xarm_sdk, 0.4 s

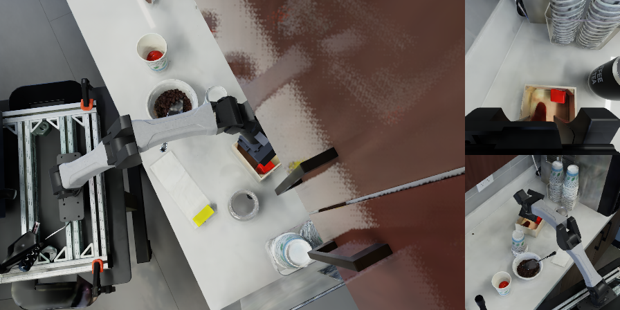R 571 48 80, 48 -36 -80, -78 -60 -19, 51. Camera 444 -199 1246, 3 19 -98, 99 -12 1
arm.set_servo_cartesian([570.9, 48.1, 79.8, -166.6, -34.7, -59.9])
arm.set_gripper_position(583)

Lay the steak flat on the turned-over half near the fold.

arm.set_servo_cartesian([594.0, 49.0, 46.8, -165.8, -36.3, -62.4])
arm.set_gripper_position(586)
